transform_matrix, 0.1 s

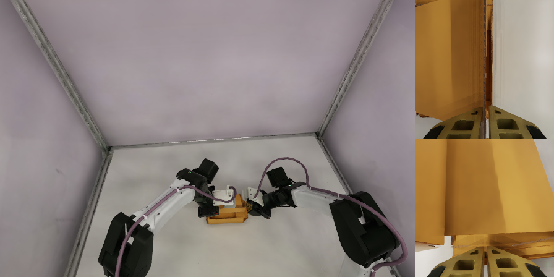R 330 -92 53, 7 74 -67, 99 -11 -1, 0. L 310 36 109, 0 -35 -94, -100 2 -1, 1. Camera -41 63 884, 68 -2 -73, -7 -100 -3
right matrix: 0.084 0.994 0.071 0.330 0.669 -0.110 0.736 -0.092 0.739 -0.014 -0.674 0.053; gripper: 0.000
left matrix: -0.021 -1.000 -0.002 0.310 -0.936 0.020 -0.351 0.036 0.351 -0.006 -0.936 0.109; gripper: 0.001

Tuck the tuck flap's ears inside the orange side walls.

right matrix: 0.091 0.993 0.075 0.329 0.680 -0.117 0.724 -0.094 0.727 -0.015 -0.686 0.049
left matrix: -0.027 -0.999 -0.023 0.311 -0.930 0.033 -0.366 0.036 0.366 0.012 -0.930 0.114; gripper: 0.000
